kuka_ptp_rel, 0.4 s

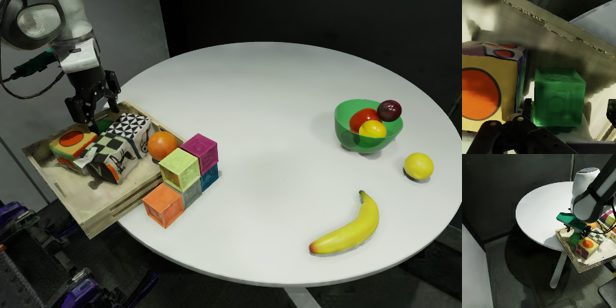R joints 40 26 -14 -135 17 159 83, 466 194 69, 0 0 -100, 95 31 0, 80. Camera 202 -407 492, 57 45 -69, 60 -80 -3

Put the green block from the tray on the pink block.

PTP_REL {A1 -1.19, A2 2.38, A3 1.44, A4 0.71, A5 0.99, A6 1.73, A7 -0.75}
